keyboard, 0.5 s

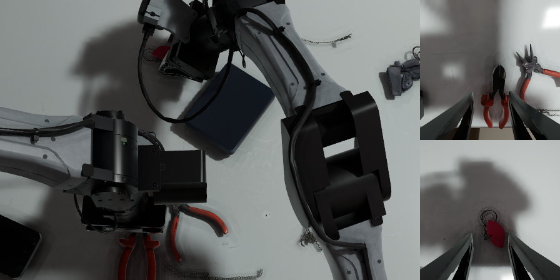R -58 867 461, -60 79 11, 23 4 97, 49. L -104 840 200, -2 100 -1, 100 2 -4, 50. Camera 882, 0 94 35, 100 0 0

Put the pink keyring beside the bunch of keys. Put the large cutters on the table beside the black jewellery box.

R> a1 f7 w3 i1 L> a1 f18
